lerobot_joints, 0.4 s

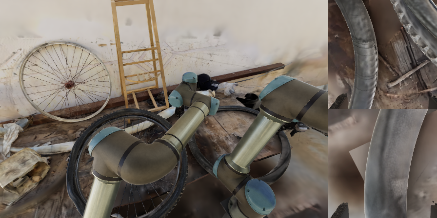R joints 8 -67 105 -129 -89 -49, 219 -855 50, 3 -1 -100, 53 85 1, 88. L joints 32 -51 57 -99 -89 -26, 521 -278 193, 4 -3 -100, 52 85 0, 88. Camera -66 118 908, 69 -28 -67, -42 -91 -4
{"right_j1.pos": 8.3, "right_j2.pos": -67.3, "right_j3.pos": 105.3, "right_j4.pos": -129.4, "right_j5.pos": -89.1, "right_j6.pos": -49.4, "right_grip.pos": 100, "left_j1.pos": 31.7, "left_j2.pos": -50.9, "left_j3.pos": 56.7, "left_j4.pos": -99.0, "left_j5.pos": -89.2, "left_j6.pos": -26.1, "left_grip.pos": 100}

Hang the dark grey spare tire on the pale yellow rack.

{"right_j1.pos": 8.3, "right_j2.pos": -67.3, "right_j3.pos": 105.3, "right_j4.pos": -129.4, "right_j5.pos": -89.1, "right_j6.pos": -49.4, "right_grip.pos": 100, "left_j1.pos": 29.6, "left_j2.pos": -47.1, "left_j3.pos": 54.0, "left_j4.pos": -98.8, "left_j5.pos": -89.4, "left_j6.pos": -27.1, "left_grip.pos": 100}
